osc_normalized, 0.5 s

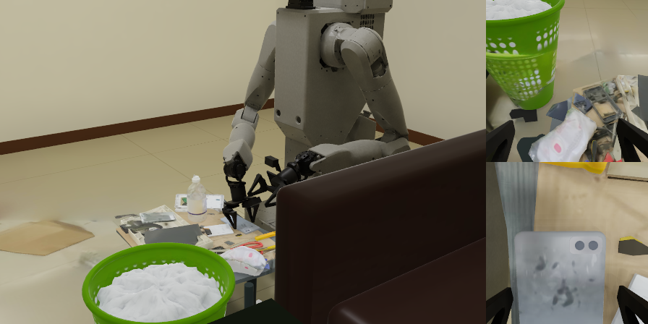R 339 -2 19, -2 27 -96, 100 9 1, 89. L 450 247 239, 93 0 -38, 0 -100 1, 89. Camera 1364 1494 927, -53 -78 -34, -83 56 0

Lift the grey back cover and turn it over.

[-0.008, 0.001, -0.027, -0.015, -0.008, -0.002, -0.42, 0.000, 0.000, 0.000, 0.000, 0.000, 0.000, -0.97]
